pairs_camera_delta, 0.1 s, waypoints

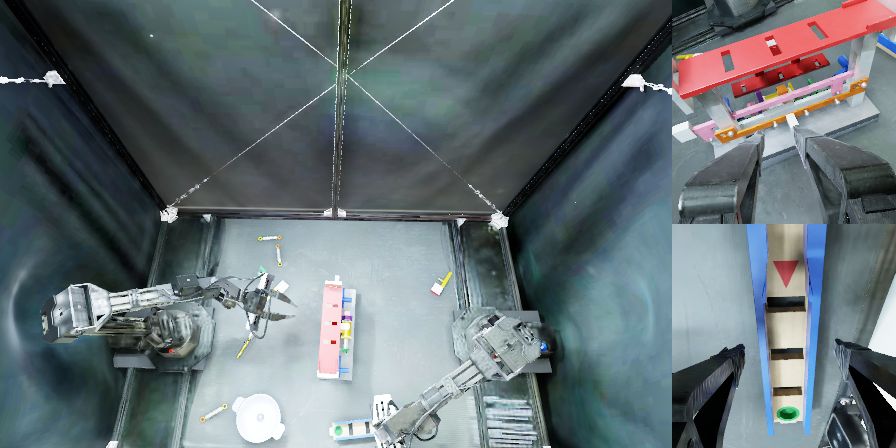R 116 558 1065, -3 46 89, 10 89 -45, 62. L -118 235 1055, 90 34 28, -29 93 -20, 20. Camera 1244, 2 -45 -89

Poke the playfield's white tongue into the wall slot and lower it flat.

R: position x=-1 y=+5 z=+10 rotation rx=+0.4 ry=+0.3 rz=-0.2 | L: position x=+0 y=+0 z=+0 rotation rx=-0.7 ry=+0.1 rz=+0.3 grip=-1
